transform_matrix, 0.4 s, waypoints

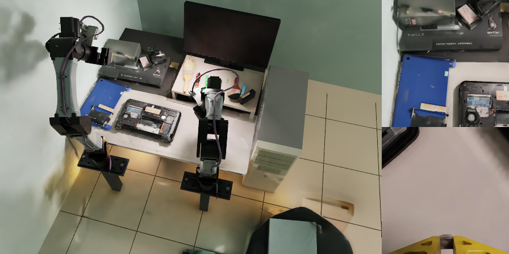R 283 -142 98, 23 31 -92, 77 -64 -3, 8. L 276 275 375, 62 -2 -78, 0 -100 2, 94. Camera -473 -274 1284, 49 12 -86, 23 -97 0
right matrix: 0.598 0.769 0.227 0.283 0.702 -0.639 0.313 -0.142 0.386 -0.028 -0.922 0.098; gripper: 0.008
left matrix: 0.782 -0.003 0.624 0.276 0.009 -1.000 -0.016 0.275 0.624 0.018 -0.781 0.375; gripper: 0.094

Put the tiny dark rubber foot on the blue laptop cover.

right matrix: 0.565 0.781 0.264 0.296 0.693 -0.624 0.363 0.005 0.448 -0.022 -0.894 0.088; gripper: 0.000
left matrix: 0.781 -0.003 0.624 0.276 0.008 -1.000 -0.016 0.275 0.624 0.017 -0.781 0.375
